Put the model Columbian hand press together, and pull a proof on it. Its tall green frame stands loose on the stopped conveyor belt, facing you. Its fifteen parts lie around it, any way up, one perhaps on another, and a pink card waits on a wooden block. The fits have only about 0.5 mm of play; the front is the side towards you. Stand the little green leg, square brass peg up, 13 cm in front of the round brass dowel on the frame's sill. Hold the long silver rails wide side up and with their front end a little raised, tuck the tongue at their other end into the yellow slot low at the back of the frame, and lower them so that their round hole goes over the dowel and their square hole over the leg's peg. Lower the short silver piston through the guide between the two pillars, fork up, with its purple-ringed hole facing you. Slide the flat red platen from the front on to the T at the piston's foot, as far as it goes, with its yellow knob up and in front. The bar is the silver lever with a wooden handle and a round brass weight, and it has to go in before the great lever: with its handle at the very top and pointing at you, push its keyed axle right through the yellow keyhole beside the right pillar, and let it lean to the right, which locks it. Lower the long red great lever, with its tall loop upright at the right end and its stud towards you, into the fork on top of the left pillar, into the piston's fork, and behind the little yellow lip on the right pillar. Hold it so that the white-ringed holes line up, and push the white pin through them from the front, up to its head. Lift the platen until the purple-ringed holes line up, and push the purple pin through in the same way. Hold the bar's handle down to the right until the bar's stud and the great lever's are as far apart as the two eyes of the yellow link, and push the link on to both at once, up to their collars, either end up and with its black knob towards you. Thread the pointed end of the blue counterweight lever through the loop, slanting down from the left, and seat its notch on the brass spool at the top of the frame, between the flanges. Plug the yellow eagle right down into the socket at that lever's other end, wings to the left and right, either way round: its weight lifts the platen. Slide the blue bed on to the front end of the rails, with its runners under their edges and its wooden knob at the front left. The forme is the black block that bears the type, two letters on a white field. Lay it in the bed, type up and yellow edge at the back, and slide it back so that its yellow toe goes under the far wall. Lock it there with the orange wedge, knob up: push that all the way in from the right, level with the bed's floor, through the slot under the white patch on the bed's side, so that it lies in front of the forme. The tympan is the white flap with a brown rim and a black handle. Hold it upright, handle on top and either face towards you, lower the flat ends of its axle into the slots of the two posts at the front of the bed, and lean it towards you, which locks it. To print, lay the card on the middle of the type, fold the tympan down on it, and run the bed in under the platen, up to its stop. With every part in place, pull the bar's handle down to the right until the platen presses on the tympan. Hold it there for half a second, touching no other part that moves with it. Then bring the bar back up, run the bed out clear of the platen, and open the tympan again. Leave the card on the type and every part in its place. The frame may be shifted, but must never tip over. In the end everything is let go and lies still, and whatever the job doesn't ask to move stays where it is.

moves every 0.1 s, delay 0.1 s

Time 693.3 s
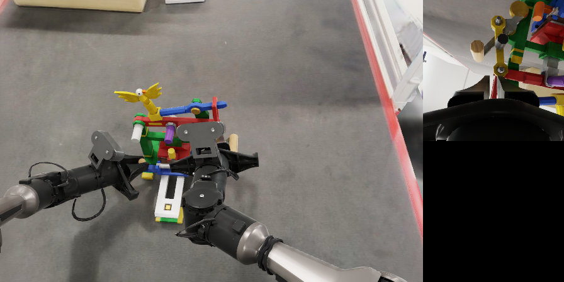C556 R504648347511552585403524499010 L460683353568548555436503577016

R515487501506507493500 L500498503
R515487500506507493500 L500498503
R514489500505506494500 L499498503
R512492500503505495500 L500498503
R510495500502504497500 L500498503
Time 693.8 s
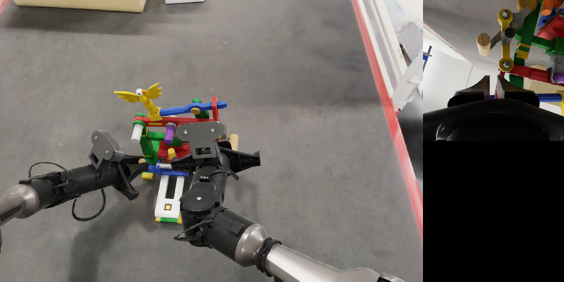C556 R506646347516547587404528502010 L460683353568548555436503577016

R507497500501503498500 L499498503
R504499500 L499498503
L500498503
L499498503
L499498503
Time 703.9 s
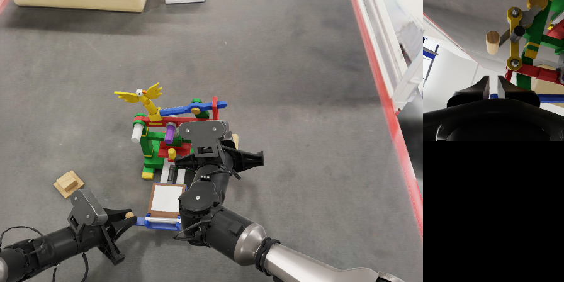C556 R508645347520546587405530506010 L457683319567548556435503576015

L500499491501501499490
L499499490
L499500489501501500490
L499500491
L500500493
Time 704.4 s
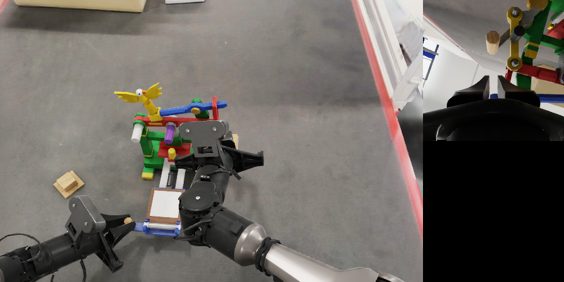C556 R508645347520546587405530506010 L457683316567549556435501576015

L500500495
L500500496
L500500496
L500500496
L500500497
L500500497
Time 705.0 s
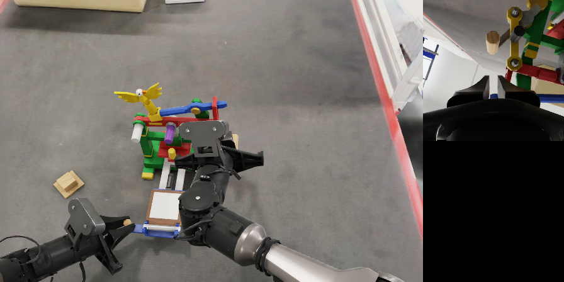C556 R508645347520546587405530506010 L457683316567548556435501576015

hold
hold
hold
hold
hold
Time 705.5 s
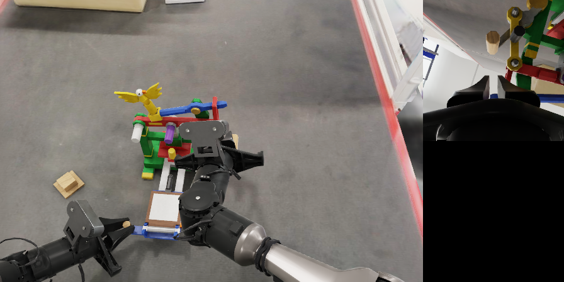C556 R508645347520546587405530506010 L457683315568548556436502577015

hold
R491510495496500502509 L501498506
R482519490492500503509 L502495511502500500490
R472526487488500506516 L502496511
R466532485486499507512 L501497512
R468531487487499507505 L500497511
R468531491488500509500 L500496511501499501514
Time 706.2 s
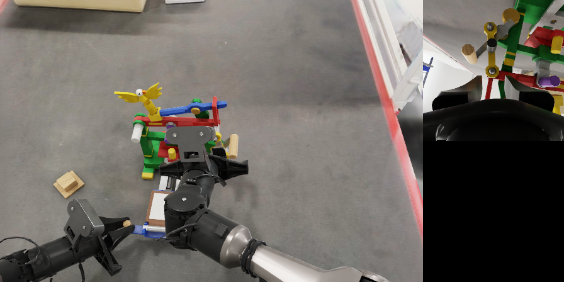C556 R499650343515556581403523503030 L457683315568548556436502577016

R466532494489500510500 L500497511
R465532495489500511500 L500497510
R464535496489500512500 L500500506500499501512
R463537496489501513500 L500501505500499501512
R465534497490501513500 L499501504500499500506
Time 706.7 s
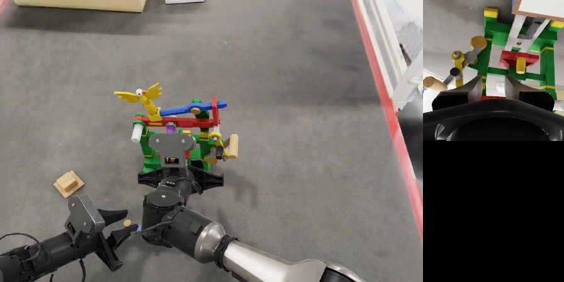C556 R486663342510569572401511503030 L457681317568547556436500577039

R465534495489502513500 L499501503
R463534494489503514500
R471524495491502511500
R482513496495501508500 L495497496
R490504497497500506500 L491494490
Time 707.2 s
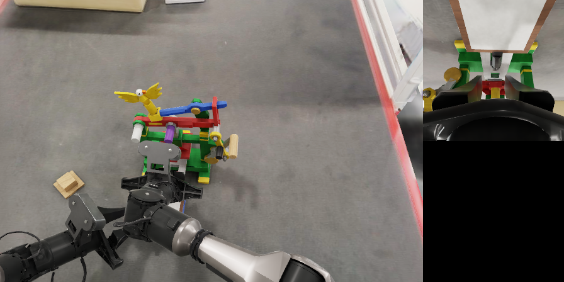C556 R477675341505577564400501507030 L457682318567547557436500576040

R492499499499499505500 L484490485500499500500
R493499499499499505500 L480488480499499500500
R493499499499499505500 L477494483499493502500
R494499499499499504500 L474500488500487504500
R495498500500499503500 L475510488499483506500
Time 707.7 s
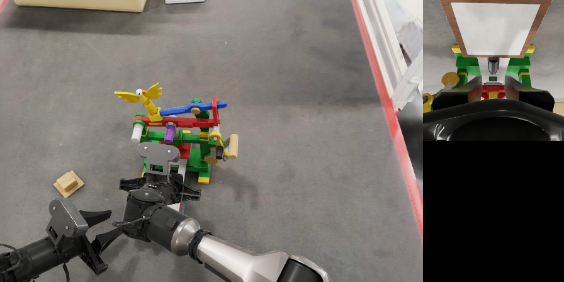C556 R476676340503578562400499507030 L449677314562548562431497572040

R497498500 L474516487498480508500
R499498501 L469516491498479510500
R499498500 L464513495498478510500
L463503505500480510500
L463494513501482510500
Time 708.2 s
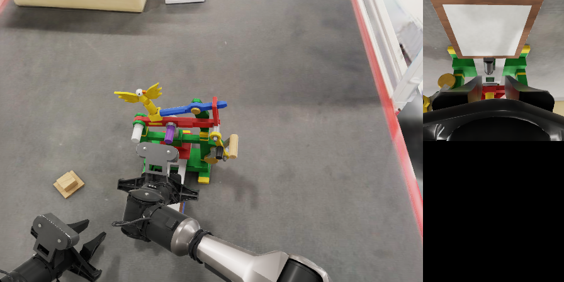C556 R475676340502578562400497507030 L436681312536554576414487549040

L469490515502486509500
L469484518502487508500
L469480519503487508500
L469478519502487508500
L469475517502486507500
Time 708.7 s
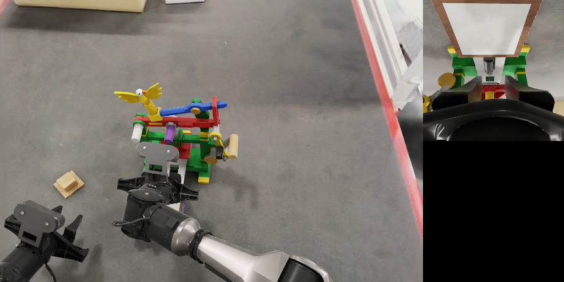C556 R475676340502578562400497507030 L425675319516553583408477532040

L468472515501485506500
L470473512500486506500
L472470508499485504500
L473467505498484502500
L476469503498486501500
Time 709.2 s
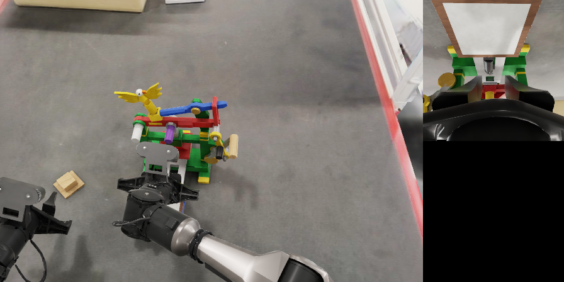C556 R475676340502578563400497507030 L413664326494552585405471512040

L482468496495486497500
L487466490493486494500
L498471485492490492500
L505478484492494491500
L509484484492498492500
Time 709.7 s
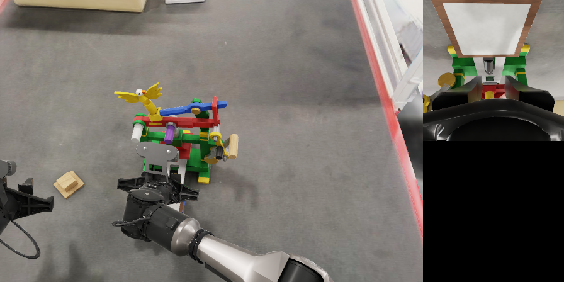C556 R475676340502578562400497507030 L408651324483560578402482492040

L510486485492499493500
L512489486493501494500
L511492487494502496500
L509495489494503497500
L505497493496502500500
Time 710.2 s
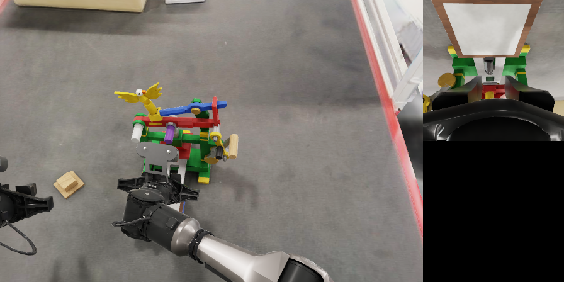C556 R475676340502578562400497507030 L414646318491569572400496492040

L503497494497502501500
L502497494497502501500
L503496494497502500500
L503497494497502500500
L503497494497502500500
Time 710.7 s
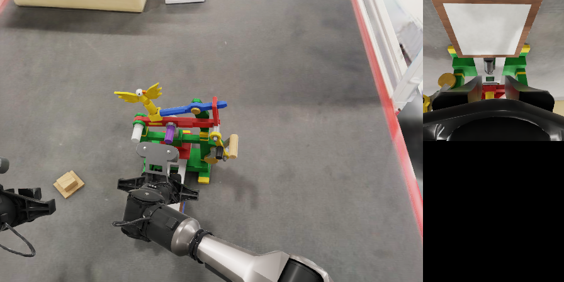C556 R475676340502578562400497507030 L417645315497573569400501494040

L501498495497502501500
L499499497
L497499498499501503500
L496500499499500503500
L496500499499500503500
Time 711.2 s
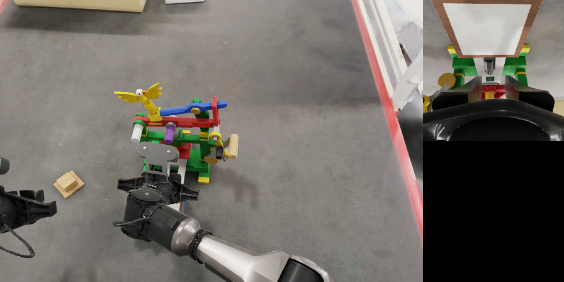C556 R475676340502578562400497507030 L419645314500574567400503496040

L495500500499500503500
L496500500500500503500
L496500500
L497500500
hold
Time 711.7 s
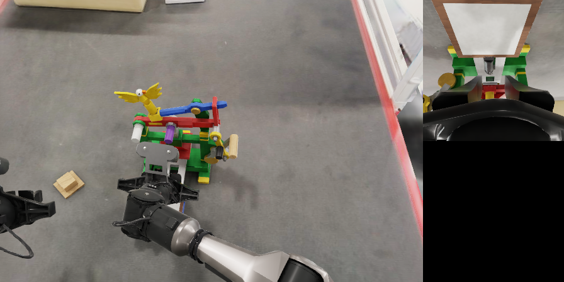C556 R475676340502578562400497507030 L418644314498574567400501496040

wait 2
R504507503499501498500
R506513505499501497500
R508517506499502496500
R508518506499502496500
R507518509499502497500
R505516510
